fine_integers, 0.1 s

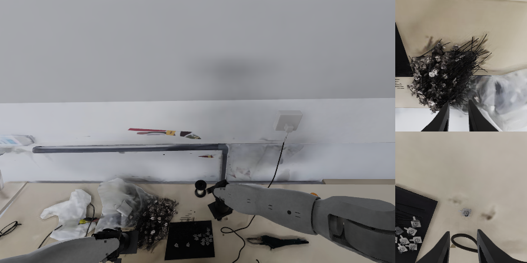R 572 -31 55, 3 1 -100, 45 -89 0, 28. L 424 319 152, 35 3 -94, -6 100 1, 20. Base. Camera 157 61 926, 75 1 -66, 1 -100 -1
57194,-3109,5504,-30542,-7192,-511,2799,42424,31855,15216,-812,27785,320,1970,0,0,0

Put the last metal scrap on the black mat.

57491,-3303,4818,-30540,-7195,-509,2910,42424,31867,15211,-805,27805,308,1982,-1,0,0
